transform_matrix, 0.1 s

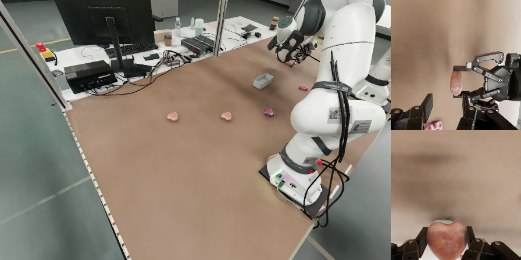R 467 -223 107, -1 68 -73, -100 -5 -4, 59. L 467 -144 167, 1 -70 -71, 1 -71 70, 46. Camera -2 1097 673, 48 -46 -75, -63 -78 8
right matrix: 0.067 -0.998 -0.006 0.467 -0.731 -0.053 0.680 -0.223 -0.679 -0.041 -0.733 0.107; gripper: 0.059
left matrix: 1.000 0.014 0.005 0.467 0.014 -0.714 -0.700 -0.144 -0.006 0.700 -0.714 0.167; gripper: 0.046

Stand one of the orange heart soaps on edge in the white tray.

right matrix: 0.040 -0.999 -0.010 0.466 -0.721 -0.036 0.692 -0.215 -0.692 -0.021 -0.722 0.108; gripper: 0.019
left matrix: 1.000 0.011 0.005 0.466 0.011 -0.713 -0.701 -0.148 -0.004 0.701 -0.713 0.165
